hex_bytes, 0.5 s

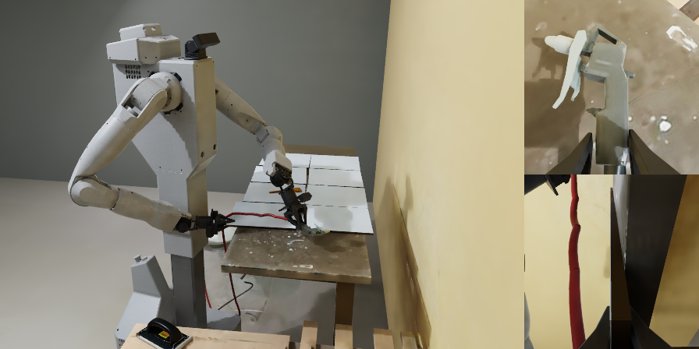R -128 874 1790, 100 0 0, 0 100 -1, 10. L 155 801 1616, 39 78 -49, -78 0 -62, 29. Camera 877, 0 34 94, 100 0 0

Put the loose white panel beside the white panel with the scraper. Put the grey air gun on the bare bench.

81780B80880B8057F3FFF8697F788B80D8077D7FFF
